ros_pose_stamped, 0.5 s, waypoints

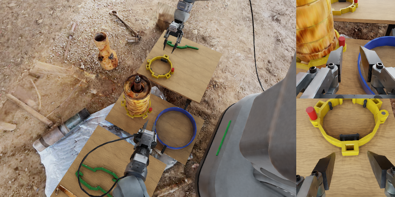R 447 -342 148, -2 67 -74, 100 4 0, 49. L 328 82 203, 22 -86 -45, -97 -21 -7, 25. Camera 255 238 917, 18 -32 -93, -87 -49 0
right_pose: {position: {x: 0.4467, y: -0.3419, z: 0.1480}, orientation: {x: -0.647, y: -0.671, z: -0.252, w: 0.260}}
right_gripper: {position: 0.0489}
left_pose: {position: {x: 0.3279, y: 0.0816, z: 0.2034}, orientation: {x: 0.652, y: -0.548, z: 0.426, w: 0.305}}
left_gripper: {position: 0.0251}

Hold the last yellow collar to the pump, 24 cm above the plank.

right_pose: {position: {x: 0.4453, y: -0.3209, z: 0.1203}, orientation: {x: -0.648, y: -0.672, z: -0.248, w: 0.257}}
right_gripper: {position: 0.0496}
left_gripper: {position: 0.0246}
